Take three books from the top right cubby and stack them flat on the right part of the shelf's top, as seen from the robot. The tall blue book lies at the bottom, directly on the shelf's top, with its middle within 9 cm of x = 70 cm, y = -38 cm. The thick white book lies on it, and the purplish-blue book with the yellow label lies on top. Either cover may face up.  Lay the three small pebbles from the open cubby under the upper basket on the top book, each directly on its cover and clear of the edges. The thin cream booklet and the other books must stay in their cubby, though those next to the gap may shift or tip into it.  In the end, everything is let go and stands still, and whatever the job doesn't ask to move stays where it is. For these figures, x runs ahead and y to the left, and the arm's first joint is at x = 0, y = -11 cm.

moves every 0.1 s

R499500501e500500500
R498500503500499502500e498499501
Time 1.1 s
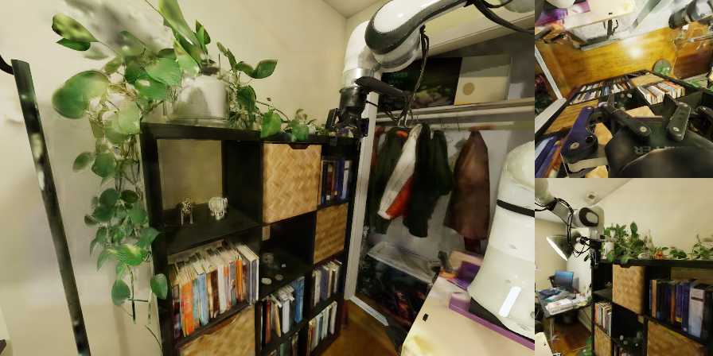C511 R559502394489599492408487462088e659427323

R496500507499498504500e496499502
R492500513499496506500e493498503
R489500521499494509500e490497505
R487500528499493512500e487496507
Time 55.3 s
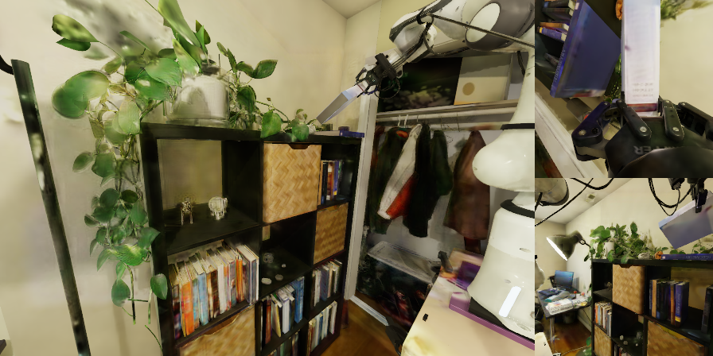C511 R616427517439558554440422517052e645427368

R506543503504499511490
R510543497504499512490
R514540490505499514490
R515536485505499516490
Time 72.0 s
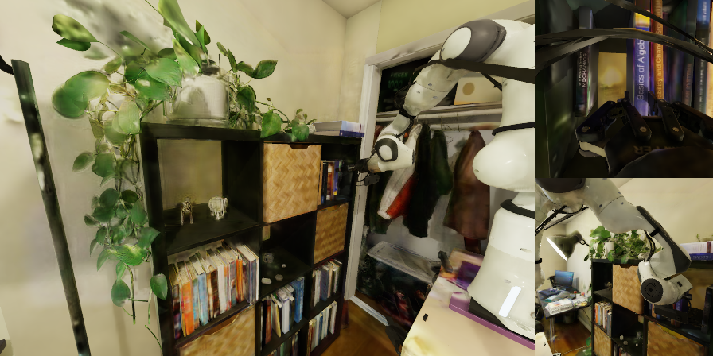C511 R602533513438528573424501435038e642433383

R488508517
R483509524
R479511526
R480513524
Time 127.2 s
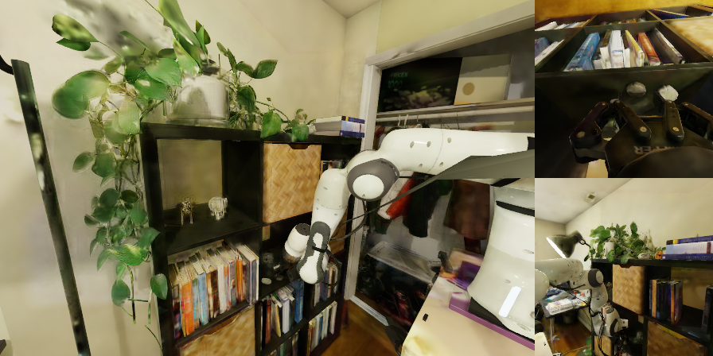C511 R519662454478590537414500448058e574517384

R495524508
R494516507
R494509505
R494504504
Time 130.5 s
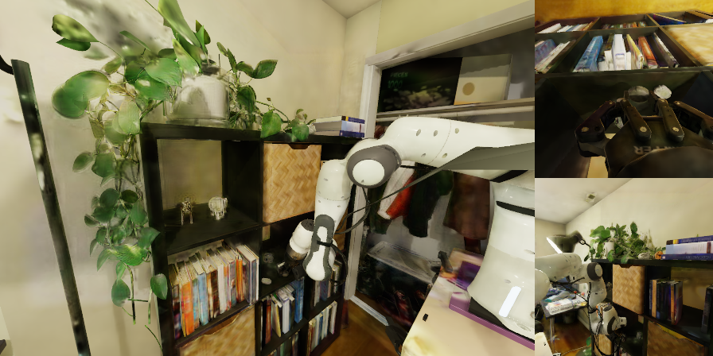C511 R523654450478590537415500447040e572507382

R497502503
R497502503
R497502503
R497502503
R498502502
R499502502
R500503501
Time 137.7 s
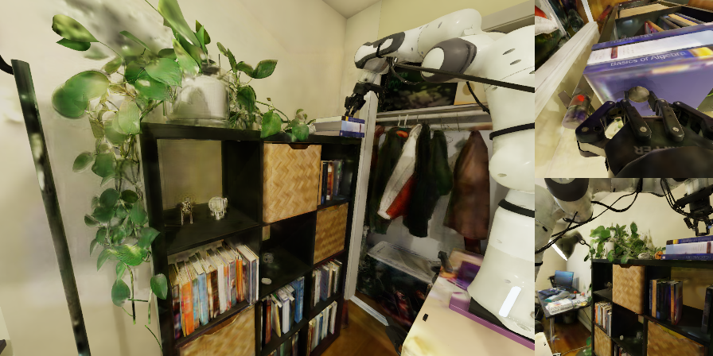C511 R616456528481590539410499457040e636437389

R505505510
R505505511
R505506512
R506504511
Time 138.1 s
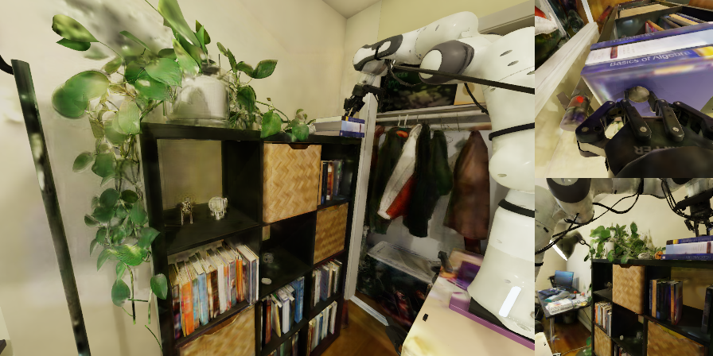C511 R616458529481591538410500457040e635438390

R506502510
R507500508
R507498507
R506498507
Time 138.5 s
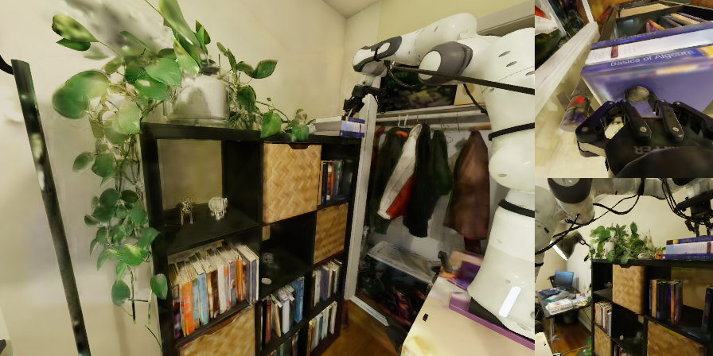C511 R616459530481591538410500457040e635438391

R506498507
R506499506
R504500504
R502500502
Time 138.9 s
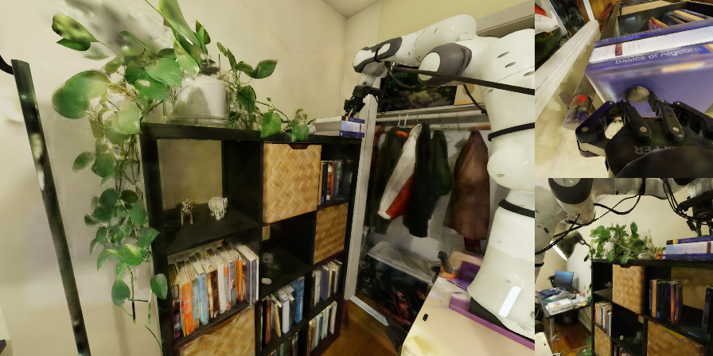C511 R617458531481590539409500457040e636439391

hold
hold
hold
R501500499500501500516
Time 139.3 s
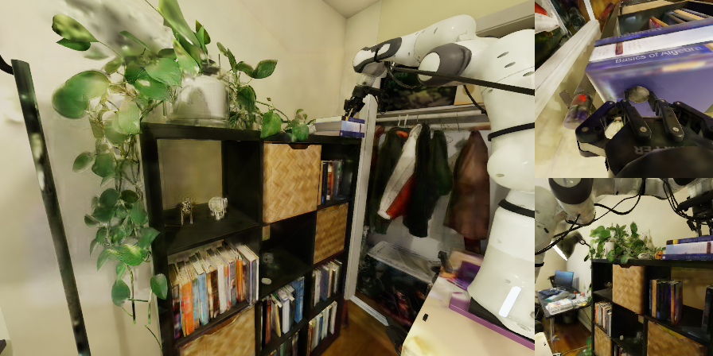C511 R617458531482590540410501457040e636439391

R501500499500501501516
R501500499500501501516
R501501498500501501510
R500501498
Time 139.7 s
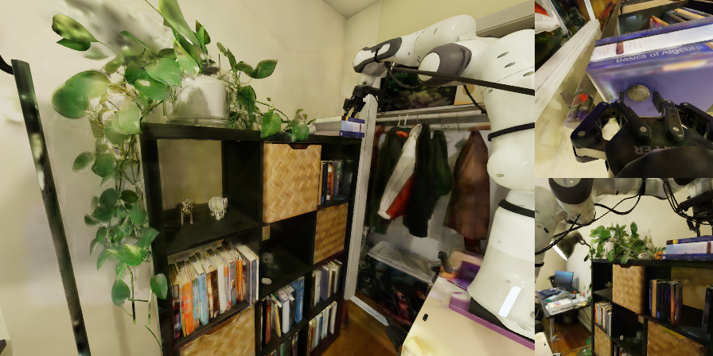C511 R617458532482590540409501458056e636439391

R500501498
R500502497
R500502497
R500501497
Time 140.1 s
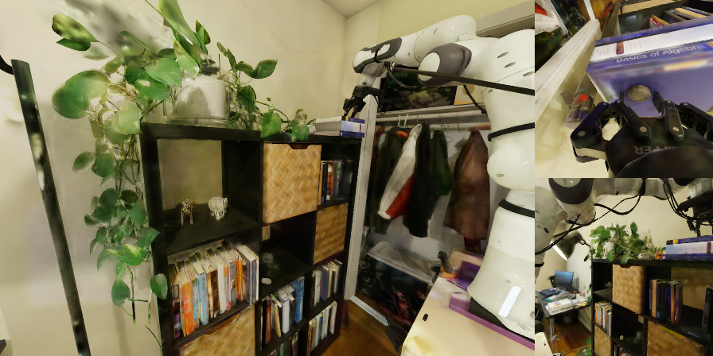C511 R617458532482590540409500459056e636439391

R499500497
R499499497
R499499497
R499499498
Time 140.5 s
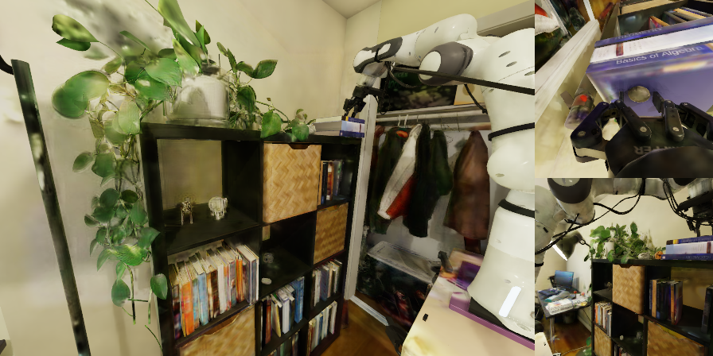C511 R617458531482590540409500459056e636438391

hold
hold
hold
hold
R503485489502499499500
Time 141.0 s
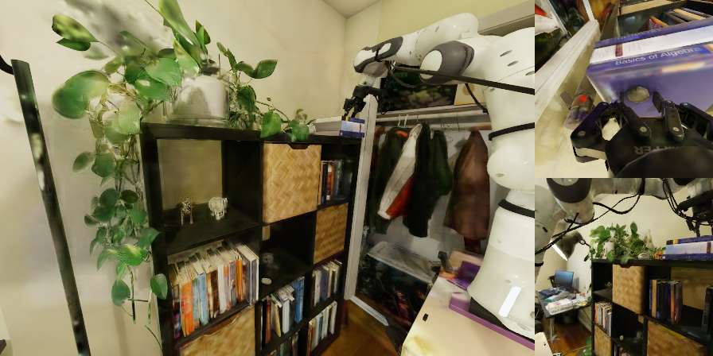C511 R617458531481590540409500459056e636438389

R507469477503499498500
R511469463506498497500
R514476453508497496500
R515488446509496496500
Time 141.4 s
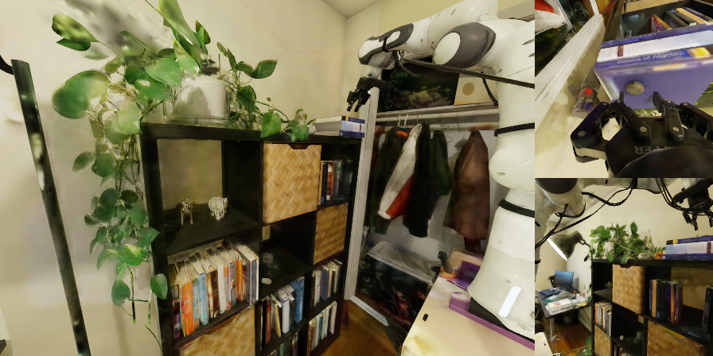C511 R620449524484587547409505458056e638432380

R512500453507496496500
R512505451507495496500
R512507450508495496500
R513505447510495495500
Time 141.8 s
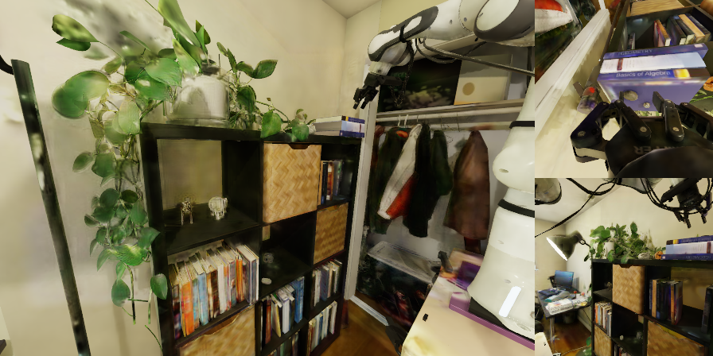C511 R623448512485583553411512457056e643425362

R511504457508496496500
R506511457506496496500
R503519459505497496500
R502520466504498497500
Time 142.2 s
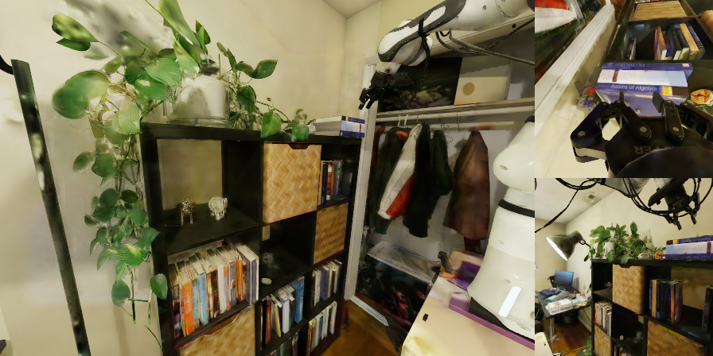C511 R623451500486581558413518454056e649423346

R497527472502499497500
R494532478500500498500
R491537483499501498500
R495527490
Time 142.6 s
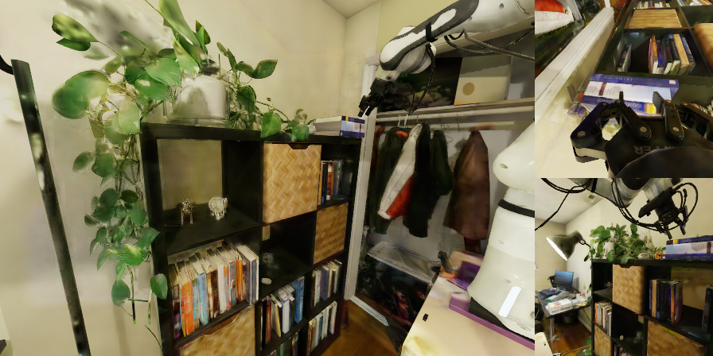C511 R619462492486581557415520452056e651424339

R496527492499503498500
R496528492498503498500
R493532491498503498500
R497524494498503498500
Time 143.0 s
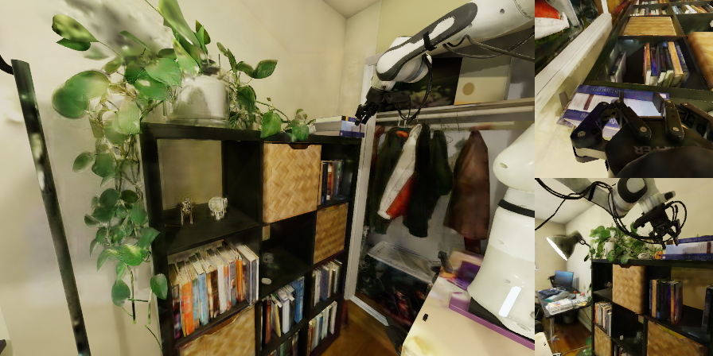C511 R614473488488583554415520451056e651424337

R497525494499503498500
R496527494499503498500
R495531493498503498500
R498524496499503498500
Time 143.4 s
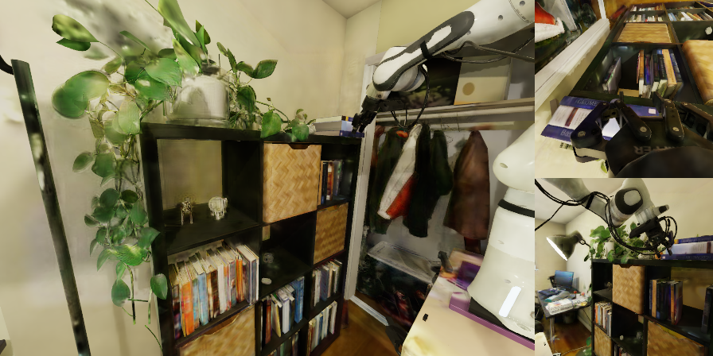C511 R610483484489585552416520450056e651424336

R498525496499504498500
R497526496499504498500
R495531495498504498500
R497524498499503498500e488499504
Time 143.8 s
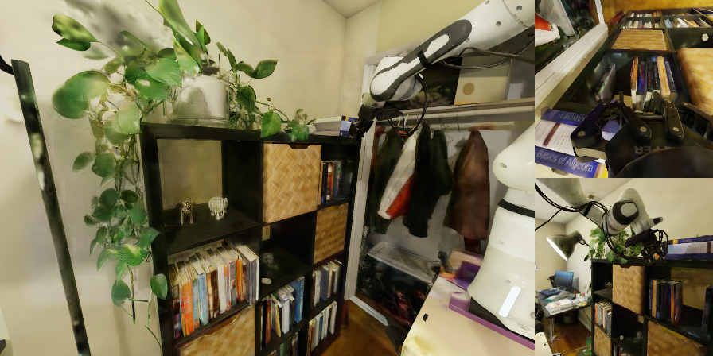C511 R605494480491586550416520449056e650424336

R497525499499503498500e487499506
R496527500499503498500
R493533500498504498500
R495526503498504498500
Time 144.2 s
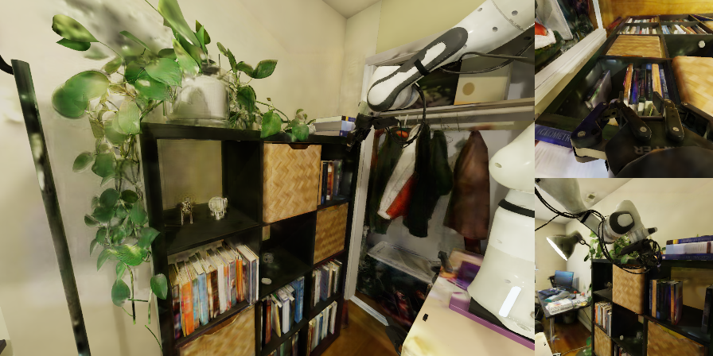C511 R601504475493588547417521449056e647423336

R495527504498504498500
R494529504498503498500
R491533503498503498500
R494526505499503499500
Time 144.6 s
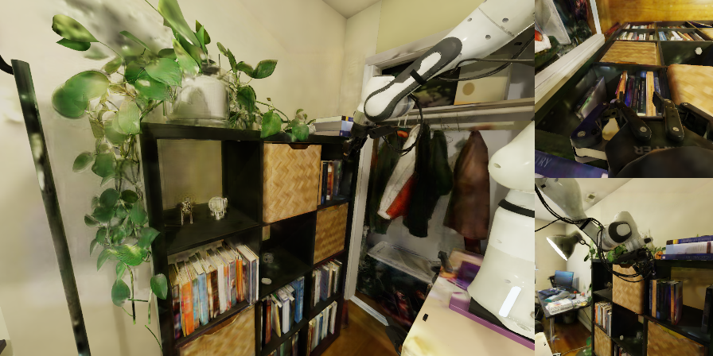C511 R597514471495589545417521448056e645423338

R493527505498504499500
R492529505498504499500
R489533503498504498500
R491526506499503498500
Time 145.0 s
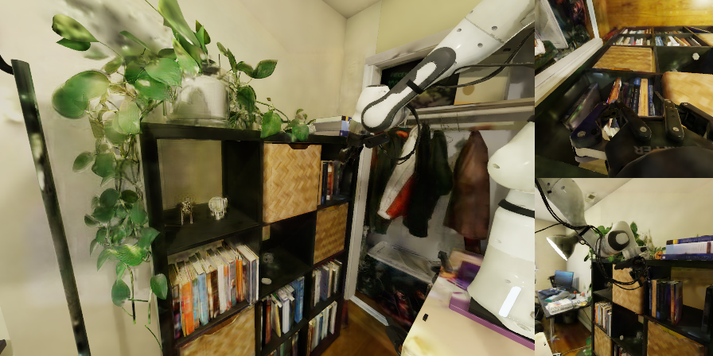C511 R593524467497590542418522448056e643423342

R490528506498503499500
R488529506498503499500
R486533504498503498500
R489526507498503499500
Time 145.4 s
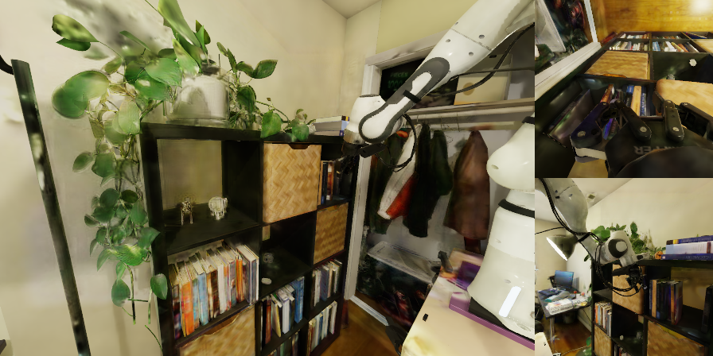C511 R588535463499592540418522447056e640423346

R486527506498503502500
R485528507498502505500
R482532505497501507500
R486526507498501506500
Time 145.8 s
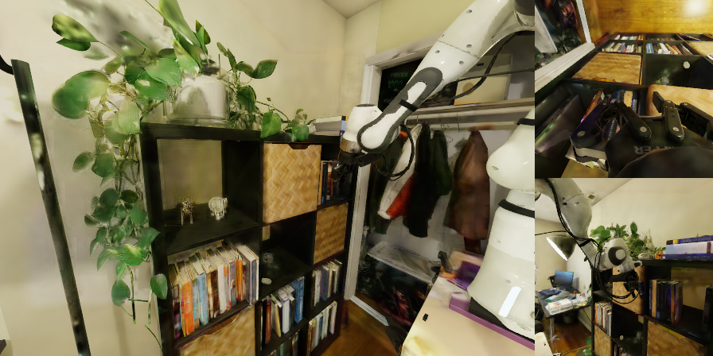C511 R584543461496592538418519445056e638424351

R483528505497501506500
R479529503497501508500
R474533501496501509500
R479527503496502508500
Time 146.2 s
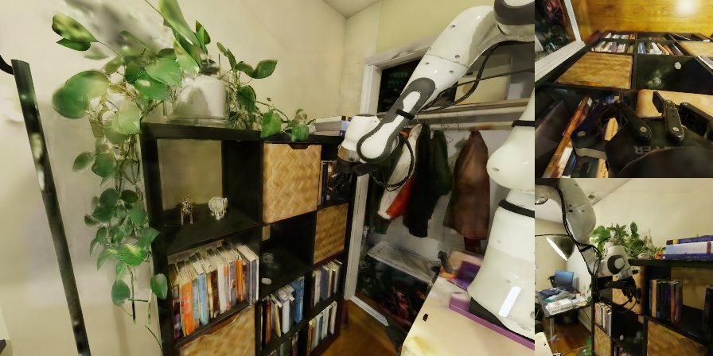C511 R578553456489593535419512442056e635425358

R477528503496501507500
R475529503496501508500
R472533502496500509500
R477528504496500507500
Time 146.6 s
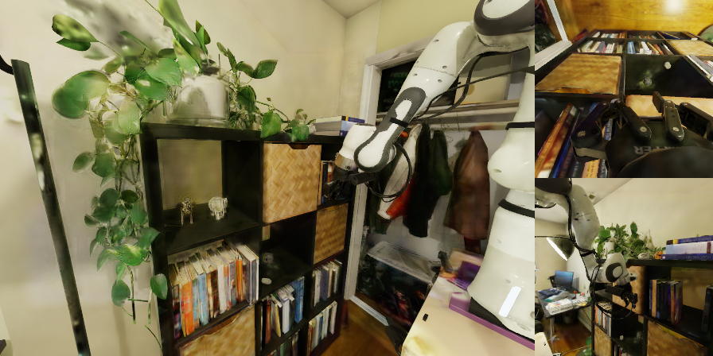C511 R571562452481593531419504441056e632427365

R477530505496500507500
R476532505496499507500
R472535504496499508500
R478530507497499506500
